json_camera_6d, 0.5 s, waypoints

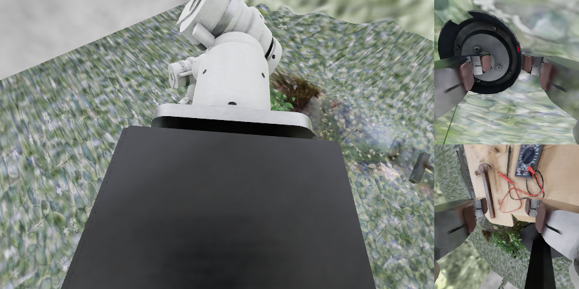R 487 548 129, 38 18 91, -73 66 17, 101. L -106 -66 1425, 1 47 88, -81 -51 28, 60. Base. Head 95 62. Camera 1236, 0 -47 -88
{"right": {"position": [0.487, 0.548, 0.129], "rotation": [0.569, 0.727, -0.385, -0.729, 0.662, 0.172], "gripper": 0.101}, "left": {"position": [-0.106, -0.066, 1.425], "rotation": [-0.580, 0.721, -0.379, -0.814, -0.508, 0.282], "gripper": 0.060}, "base": [0.000, 0.000, 0.000], "head": [1.660, 1.081]}

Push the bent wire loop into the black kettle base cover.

{"right": {"position": [0.487, 0.547, 0.129], "rotation": [0.569, 0.727, -0.385, -0.730, 0.662, 0.171], "gripper": 0.101}, "left": {"position": [-0.107, -0.068, 1.426], "rotation": [-0.585, 0.720, -0.375, -0.811, -0.514, 0.279], "gripper": 0.059}, "base": [0.000, 0.000, 0.000], "head": [1.659, 1.081]}
